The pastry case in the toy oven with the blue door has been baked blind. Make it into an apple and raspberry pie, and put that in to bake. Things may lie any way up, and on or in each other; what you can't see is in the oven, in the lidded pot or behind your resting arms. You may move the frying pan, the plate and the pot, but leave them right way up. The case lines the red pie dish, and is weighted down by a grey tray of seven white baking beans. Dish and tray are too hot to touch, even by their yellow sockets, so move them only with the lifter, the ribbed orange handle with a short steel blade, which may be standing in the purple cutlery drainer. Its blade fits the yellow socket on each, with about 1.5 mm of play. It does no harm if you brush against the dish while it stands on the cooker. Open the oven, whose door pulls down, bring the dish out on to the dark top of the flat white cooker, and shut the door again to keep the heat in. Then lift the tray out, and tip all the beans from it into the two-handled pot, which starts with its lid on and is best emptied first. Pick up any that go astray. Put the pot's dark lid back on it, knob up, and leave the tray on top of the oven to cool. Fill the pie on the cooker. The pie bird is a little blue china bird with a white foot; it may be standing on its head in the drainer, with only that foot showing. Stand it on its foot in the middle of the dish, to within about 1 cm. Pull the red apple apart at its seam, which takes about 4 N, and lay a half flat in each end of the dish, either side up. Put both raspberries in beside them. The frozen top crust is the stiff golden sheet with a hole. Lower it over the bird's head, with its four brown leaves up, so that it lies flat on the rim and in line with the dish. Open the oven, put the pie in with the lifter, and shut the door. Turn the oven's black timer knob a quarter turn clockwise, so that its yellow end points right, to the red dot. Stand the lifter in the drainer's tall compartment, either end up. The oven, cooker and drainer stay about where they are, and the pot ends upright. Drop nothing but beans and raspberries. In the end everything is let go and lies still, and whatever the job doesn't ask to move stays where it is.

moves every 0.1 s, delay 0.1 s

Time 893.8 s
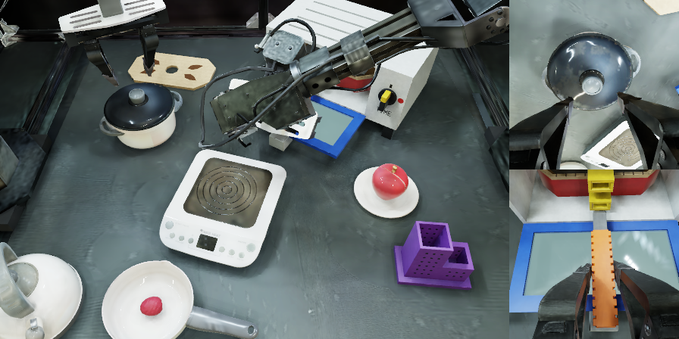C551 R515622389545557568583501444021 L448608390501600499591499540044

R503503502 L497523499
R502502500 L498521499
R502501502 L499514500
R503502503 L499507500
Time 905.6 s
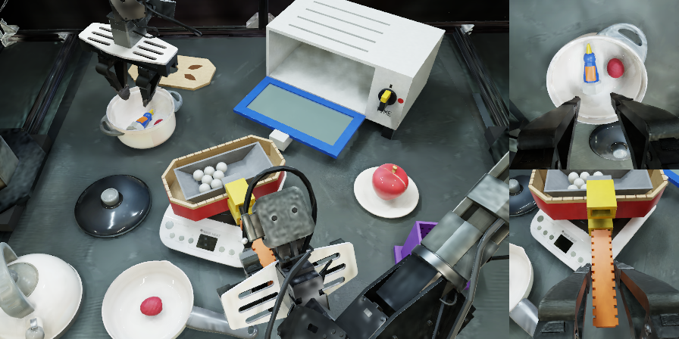C551 R498616319467552578592501538021 L447618389493600502593507464030

R502518501 L495524507497497493500
R503522501 L497527504498498496500
R504525502500501498490 L497528501
R504522502498501497490 L497525498
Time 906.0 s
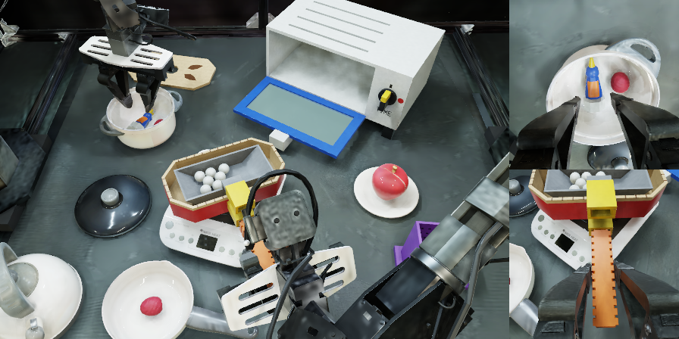C551 R498618319466552578593503538021 L446625392501600500594499467030

R504518502496501496490 L497523498
R504514502497501496490 L497520499
R503510503498501497490 L497518499
R502508503 L497512499
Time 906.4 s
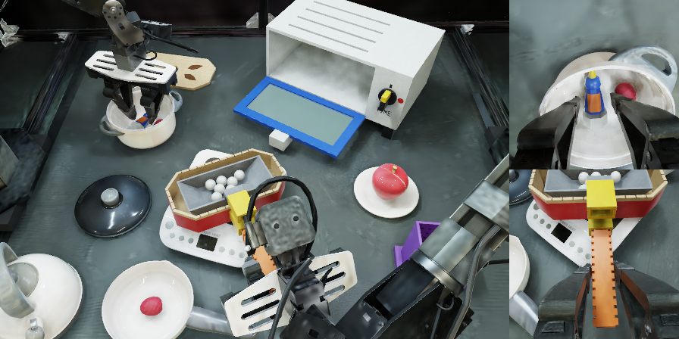C551 R498621318467556576592503538021 L446632391501600500594499467030

R502507505 L496508499
R502505504 L496505499
R501506504 L495504498
R501505504 L496504499
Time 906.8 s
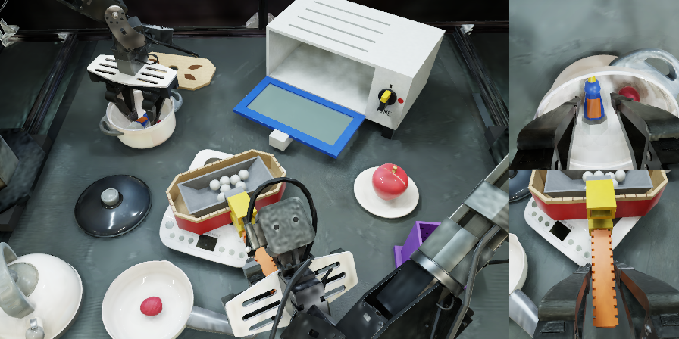C551 R499622318467556576592502539021 L447633392501600500594499467030

R501505504 L496504499
R500504502 L497503499499500501480
R500503501 L498501500500500500480
R500503501 L499501500500500500488
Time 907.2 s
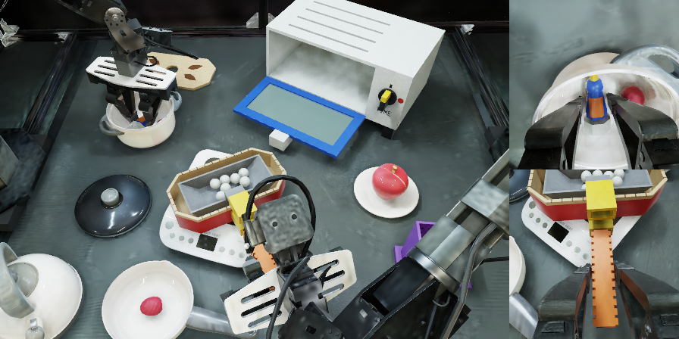C551 R499622319468557576593502538021 L446634391500600499594500467022

R500502500 L499500500500500500489
R501502500 L499501500500500500489
R502502497
R502502494
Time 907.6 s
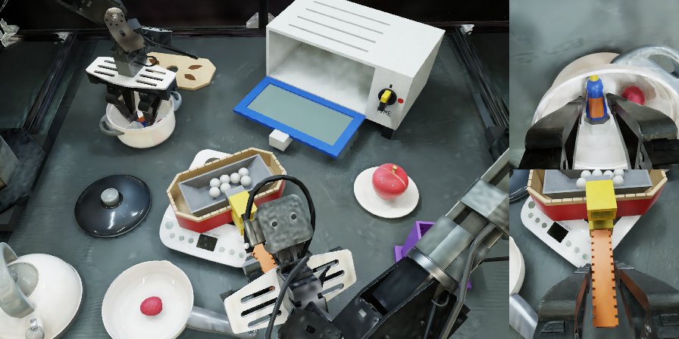C551 R499622319468557576593502537021 L446634391500600499594499467021

R503501491
R503500488
R502500490 L500491500
R502500490 L500481500
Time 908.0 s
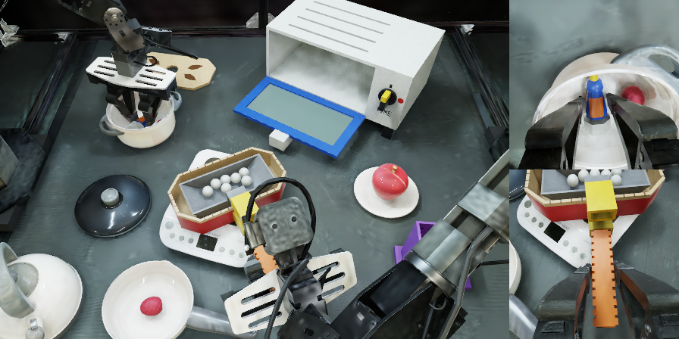C551 R499623319470556577593501536021 L446634391500600499594499467021

R501499491 L500467500
R501500492 L504457502
R501499492 L506465502
R500499493 L501466506501499499490
